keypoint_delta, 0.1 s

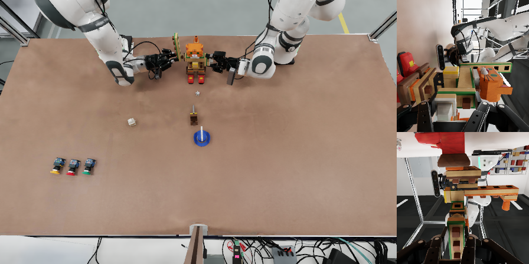R -135 770 702, 96 -28 -4, 4 -2 100, 31. L 27 787 692, -97 0 25, -1 -100 -1, 63. Camera 928, -2 94 33, 100 2 0

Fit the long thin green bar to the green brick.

R503500500502499532499501471 L500500500500540500500460500
